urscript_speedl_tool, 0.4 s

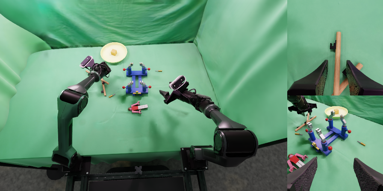R 131 732 419, -59 51 63, 73 0 68, 69. L -303 847 583, -46 83 33, 54 -3 84, 35. Camera 883, 1 89 46, 100 -1 0

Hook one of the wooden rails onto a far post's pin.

speedl(in_tool([0.000, 0.000, 0.000, 0.00, 0.00, 0.00]), a=5) # right
rq_move(78) # right
speedl(in_tool([-0.002, 0.000, 0.033, 0.00, 0.00, 0.00]), a=5) # left
rq_move(164) # left
